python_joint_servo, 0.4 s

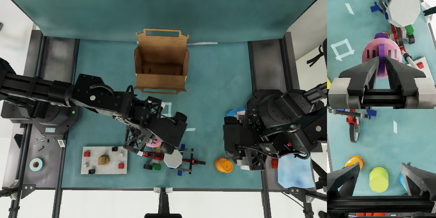R joints 34 -22 26 -11 73 36, -130 -206 241, 2 29 -96, 100 -1 1, 65. L joints -10 6 -5 -8 73 14, -109 29 247, -19 -25 -95, -91 40 8, 9. Camera -152 -1 784, 21 0 -98, 0 -100 0
right.servo_j([0.593, -0.390, 0.450, -0.187, 1.277, 0.631])
right.gripper.move(0.065)
left.servo_j([-0.174, 0.104, -0.093, -0.146, 1.272, 0.243])
left.gripper.move(0.009)

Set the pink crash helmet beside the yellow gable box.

right.servo_j([0.551, -0.257, 0.331, -0.156, 1.330, 0.611])
right.gripper.move(0.066)
left.servo_j([-0.035, 0.002, 0.117, -0.264, 1.238, 0.523])
left.gripper.move(0.000)
